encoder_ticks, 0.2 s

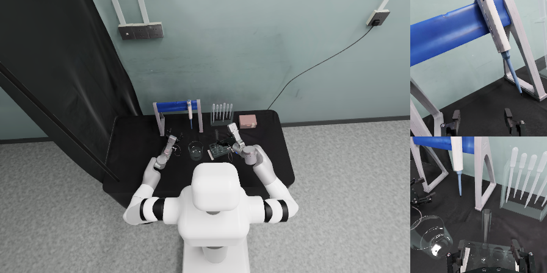R joints 16 31 -24 -121 51 55 -16, 479 -68 199, 72 49 -50, 53 -84 -6, 70. L joints -11 34 25 -82 -15 -7 3, 578 240 108, 96 -25 -9, -27 -92 -30, 70. Camera -200 8 1322, 52 2 -85, 1 -100 -2
2230,2404,1777,676,2627,2675,1867,70,1925,2430,2334,1112,1879,1971,2084,70

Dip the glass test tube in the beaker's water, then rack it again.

2253,2392,1763,706,2628,2677,1868,38,1925,2430,2334,1112,1879,1971,2084,70
